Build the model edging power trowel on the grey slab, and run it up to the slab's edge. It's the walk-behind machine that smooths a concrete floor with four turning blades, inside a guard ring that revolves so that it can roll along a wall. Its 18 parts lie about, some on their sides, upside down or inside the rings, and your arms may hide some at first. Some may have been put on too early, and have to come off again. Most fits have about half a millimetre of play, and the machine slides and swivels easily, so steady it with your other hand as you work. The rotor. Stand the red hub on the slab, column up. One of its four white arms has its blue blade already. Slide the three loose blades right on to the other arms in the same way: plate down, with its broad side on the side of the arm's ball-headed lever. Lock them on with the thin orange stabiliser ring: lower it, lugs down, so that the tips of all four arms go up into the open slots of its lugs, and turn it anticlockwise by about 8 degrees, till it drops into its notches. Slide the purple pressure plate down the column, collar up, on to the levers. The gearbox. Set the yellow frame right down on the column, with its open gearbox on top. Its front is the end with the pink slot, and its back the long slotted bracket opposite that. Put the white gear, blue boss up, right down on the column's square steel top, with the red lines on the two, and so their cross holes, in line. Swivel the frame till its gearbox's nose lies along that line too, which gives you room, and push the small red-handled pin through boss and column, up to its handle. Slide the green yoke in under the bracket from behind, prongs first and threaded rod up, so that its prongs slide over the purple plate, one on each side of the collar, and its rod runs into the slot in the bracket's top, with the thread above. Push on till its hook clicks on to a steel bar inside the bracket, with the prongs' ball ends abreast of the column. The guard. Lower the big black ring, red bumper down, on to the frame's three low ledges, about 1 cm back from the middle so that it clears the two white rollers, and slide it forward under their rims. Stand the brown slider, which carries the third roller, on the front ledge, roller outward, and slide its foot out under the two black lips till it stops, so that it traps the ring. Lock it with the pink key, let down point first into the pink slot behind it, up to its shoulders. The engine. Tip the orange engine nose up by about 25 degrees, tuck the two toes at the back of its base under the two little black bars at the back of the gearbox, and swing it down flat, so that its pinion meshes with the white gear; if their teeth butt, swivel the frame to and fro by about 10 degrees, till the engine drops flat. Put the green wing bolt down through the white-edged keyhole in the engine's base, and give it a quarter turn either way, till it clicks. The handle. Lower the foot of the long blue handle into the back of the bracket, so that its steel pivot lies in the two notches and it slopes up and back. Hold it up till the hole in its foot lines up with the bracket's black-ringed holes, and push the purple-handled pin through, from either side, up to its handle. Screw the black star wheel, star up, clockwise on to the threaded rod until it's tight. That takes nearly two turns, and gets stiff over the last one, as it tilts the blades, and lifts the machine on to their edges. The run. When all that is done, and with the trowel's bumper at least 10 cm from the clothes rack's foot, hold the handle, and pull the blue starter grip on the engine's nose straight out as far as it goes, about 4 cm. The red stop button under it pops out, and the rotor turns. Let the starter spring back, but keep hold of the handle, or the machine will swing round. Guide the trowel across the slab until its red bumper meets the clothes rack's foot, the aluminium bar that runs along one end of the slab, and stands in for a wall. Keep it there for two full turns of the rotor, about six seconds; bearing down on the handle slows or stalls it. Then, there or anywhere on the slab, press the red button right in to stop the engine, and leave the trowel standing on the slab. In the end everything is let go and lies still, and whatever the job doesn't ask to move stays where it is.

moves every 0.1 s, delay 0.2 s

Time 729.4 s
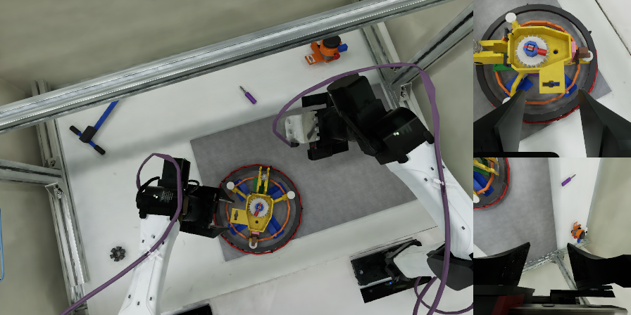C579 R550683310464588531488462592084 L494706254545589493482502402063

R501493547501511522500
R499491543502510520500
R502493547502511520500
R503494549502511521500
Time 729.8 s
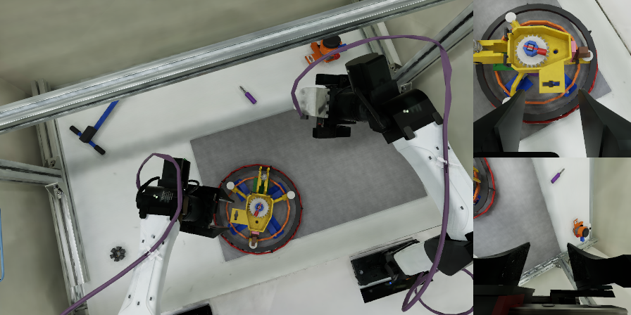C579 R555685320457584533506467594084 L494706254545589493482502402063

R500492545503510520500
R504495548503511520500
R505496549503512521500
R502493546504510520500
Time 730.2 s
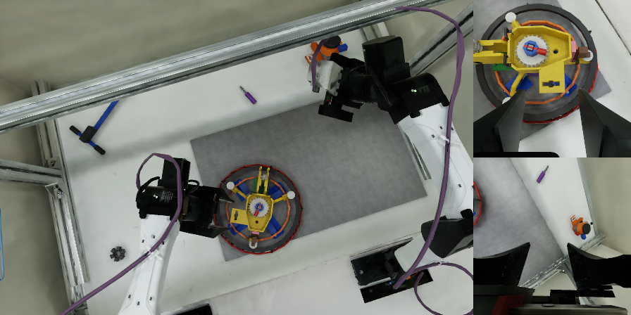C579 R559689330452580535523473593084 L494706254545589493482502402063

R505495549504511520500
R507496551503511520500
R505494547504510519500
R507497549504511519500
